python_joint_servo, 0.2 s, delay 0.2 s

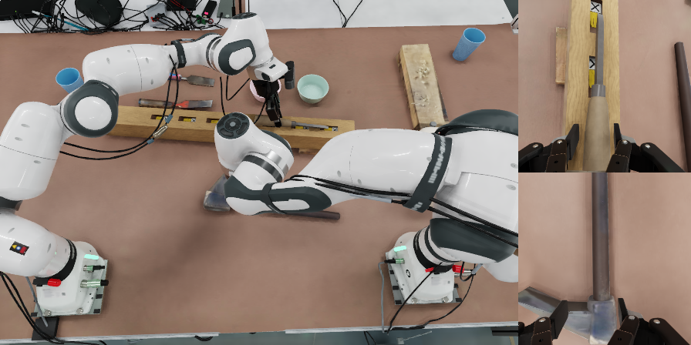R joints 114 21 -45 -121 21 135 155, 188 14 140, 0 0 -100, -99 13 0, 62. L joints -23 68 -48 -57 17 111 40, 446 -114 120, -37 -30 -88, -93 12 35, 45. Camera -200 -24 1073, 43 -2 -90, -3 -100 1
right.servo_j([1.997, 0.369, -0.785, -2.120, 0.363, 2.355, 2.697])
right.gripper.move(0.062)
left.servo_j([-0.406, 1.187, -0.840, -0.989, 0.294, 1.935, 0.705])
left.gripper.move(0.045)

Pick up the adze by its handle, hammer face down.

right.servo_j([2.059, 0.392, -0.851, -2.117, 0.409, 2.343, 2.666])
left.servo_j([-0.328, 1.085, -0.879, -1.042, 0.278, 1.879, 0.707])
